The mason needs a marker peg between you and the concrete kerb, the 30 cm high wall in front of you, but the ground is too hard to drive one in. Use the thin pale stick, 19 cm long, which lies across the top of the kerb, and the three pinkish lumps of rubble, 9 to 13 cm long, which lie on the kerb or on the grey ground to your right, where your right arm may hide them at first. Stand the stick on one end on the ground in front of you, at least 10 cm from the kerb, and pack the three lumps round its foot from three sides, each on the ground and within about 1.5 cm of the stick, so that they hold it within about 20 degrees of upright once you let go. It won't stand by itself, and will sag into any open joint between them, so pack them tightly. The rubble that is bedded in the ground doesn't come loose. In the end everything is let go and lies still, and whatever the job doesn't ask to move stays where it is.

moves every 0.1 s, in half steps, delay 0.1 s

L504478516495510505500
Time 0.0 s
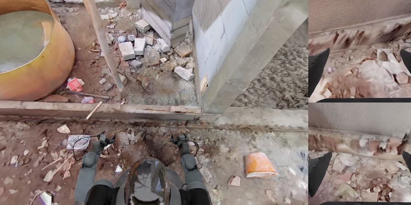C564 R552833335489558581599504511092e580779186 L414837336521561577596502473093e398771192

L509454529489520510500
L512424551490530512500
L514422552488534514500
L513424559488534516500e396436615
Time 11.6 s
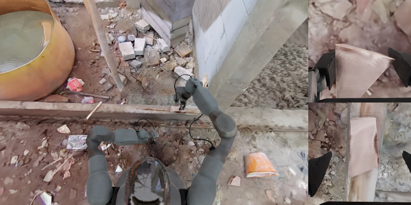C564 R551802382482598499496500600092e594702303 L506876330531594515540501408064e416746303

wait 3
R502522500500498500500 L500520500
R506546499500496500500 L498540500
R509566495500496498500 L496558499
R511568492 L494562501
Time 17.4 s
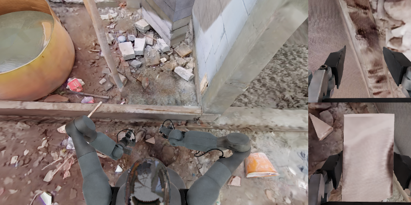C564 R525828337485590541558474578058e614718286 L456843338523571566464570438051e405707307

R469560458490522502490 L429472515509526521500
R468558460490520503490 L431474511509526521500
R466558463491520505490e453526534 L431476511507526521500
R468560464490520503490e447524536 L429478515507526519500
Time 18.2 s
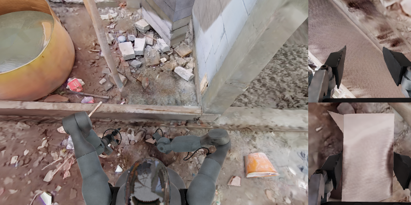C564 R513850322492595531580487559058e598734296 L430833342529571565427560467050e408691307

R470560462490522503490 L424480518509522519500
R468560460490522503490 L426480517509524519500e439476459
R469560458490520503490 L426480517509524519500e409474435
R467560458490520503490 L421476524511520519500
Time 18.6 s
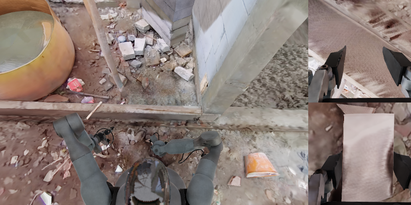C564 R506863314494596525589494545058e590746295 L413829343531572562414549487050e398686299

R469560458488522502490 L427474525511522517500
R469560458488522502490 L424478522511522519500e426486426
R470556462490520503490 L420478522511520519500
R472554462492518503490e475558467 L427474523511522517500
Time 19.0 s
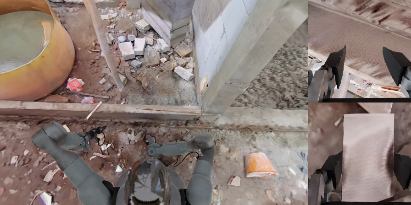C564 R500873308495598520595498532058e584755293 L402826346533572562408540503050e385683287

R482534474494510501490e486540474 L424474522509524519500e450496437
R493514483 L420478520509522519500
R499502496 L425474526511522519500
R497502494 L422476522511522521500e472506460
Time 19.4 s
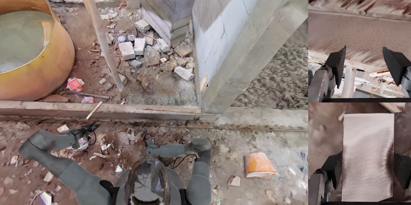C564 R498879305496598517597500526058e581761289 L387821349535572559406526524050e376682276

R499502492 L420478518511522519500e474510464
R497502492 L426476521511522517500
R497500492 L452482517506512511500
R497500494 L457488511504510512500e481510470
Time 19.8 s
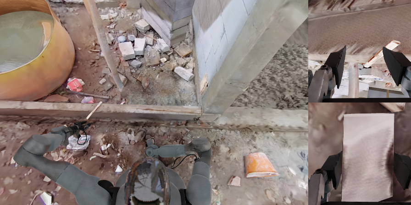C564 R498879305496598517597500526058e581761289 L375817351536573559408515537050e373684272

L458490506504514512500e474516462
L450484518508512511500
L470486515505508507500
L475492508505506505500e484516472
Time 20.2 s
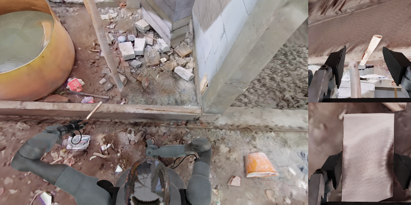C564 R498879304496598517597500526058e581762289 L367816352536574557411508545050e370686267

L479494505503508506500e478520463
Re505506491 L475490510505506505500
Re505508491 L482488513505506505500
L483494507503504504500
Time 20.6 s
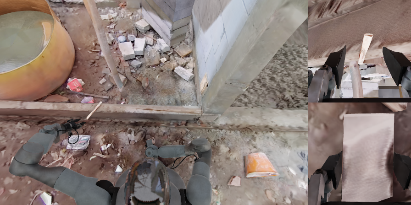C564 R497879304495598517596500526058e581762289 L363814353536574557414503550050e367689262

R505500503 L482496503501504504500e483522466
R503500504 L483494505503506504500e478526459
L483490511
L491494509
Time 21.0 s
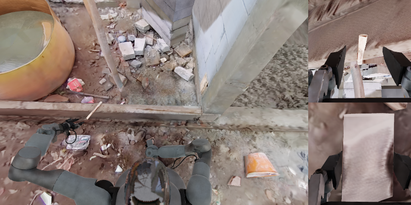C564 R497879304496599517597500526058e581762288 L361814353536574556415501553050e365691259

L496498503
Le497502490
hold
hold
